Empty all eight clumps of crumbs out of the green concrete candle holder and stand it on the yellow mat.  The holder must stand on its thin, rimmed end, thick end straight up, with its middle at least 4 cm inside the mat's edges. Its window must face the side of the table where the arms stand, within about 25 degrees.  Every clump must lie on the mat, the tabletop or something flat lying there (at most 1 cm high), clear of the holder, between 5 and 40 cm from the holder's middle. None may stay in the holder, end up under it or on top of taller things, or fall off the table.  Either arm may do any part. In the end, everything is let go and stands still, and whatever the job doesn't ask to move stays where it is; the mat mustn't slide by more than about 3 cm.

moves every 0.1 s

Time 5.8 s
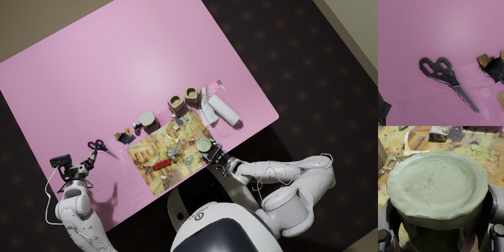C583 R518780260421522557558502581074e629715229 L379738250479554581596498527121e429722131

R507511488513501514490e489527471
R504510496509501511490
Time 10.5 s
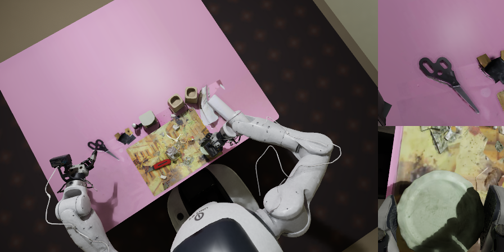C583 R519778254439563452438499578079e621703252 L379738250479554581596498527121e429722131

R473481537505504506490
R467486545507506507490e481501514
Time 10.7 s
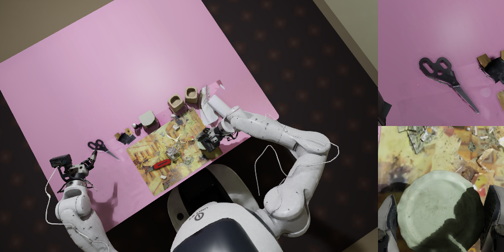C583 R514776262436563457441494580079e618704254 L379738250479554581596498527121e429722131

R466488547507506507490e478501516
R467489547508505507490
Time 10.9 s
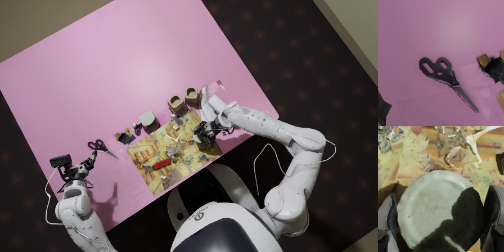C583 R509776271432563463444488582079e614704257 L379738250479554581596498527121e429722131

R466488547508505507490
R473489534510504508490
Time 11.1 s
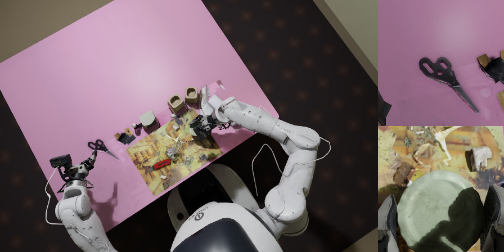C583 R504775280429563469448481583079e610706258 L379738250479554581596498527121e429722131

R478488524512503510490
R489490508514501511490e508494499
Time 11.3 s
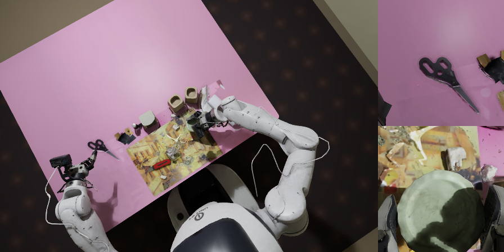C583 R501774284424561477451469582079e610706258 L379738250479554581596498527121e429722131

R494492499516500511490e515492496
R499494494516499510490
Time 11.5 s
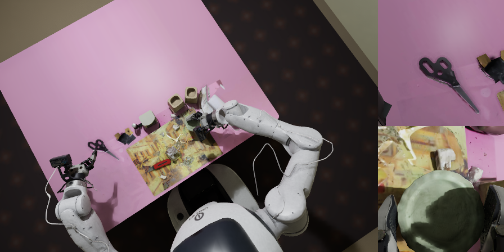C583 R500774284420558485454456577079e613704257 L379738250479554581596498527121e429722131

R498493494516499511490
R498494493516499511490
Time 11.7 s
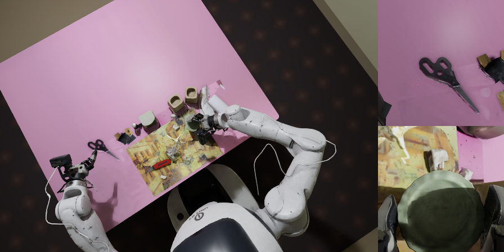C583 R500774284417555490456447572079e616704256 L379738250479554581596498527121e429722131

R497496494516499511490
R497497494516499511490
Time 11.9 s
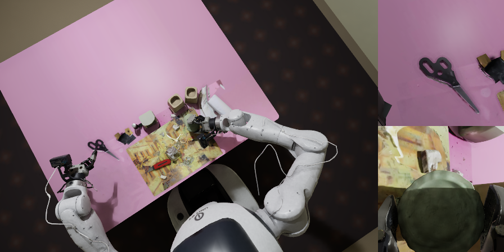C583 R500774284412548498461432563079e618704254 L379738250479554581596498527121e429722131

R498497495516499510490
R498497495516499510490
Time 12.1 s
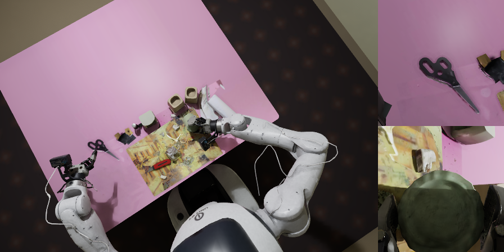C583 R500774283409542503466423553079e619705252 L379738250479554581596498527121e429722131

R498497495517499511490
R499496493519499512490
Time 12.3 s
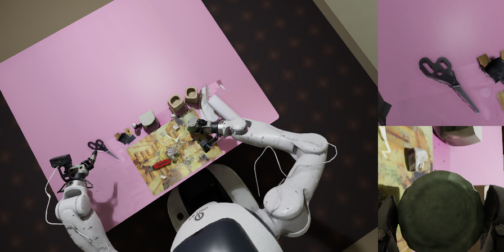C583 R501774283406534508472413542079e620706251 L379738250479554581596498527121e429722131

R499495492520499513490
R501492490523499514490
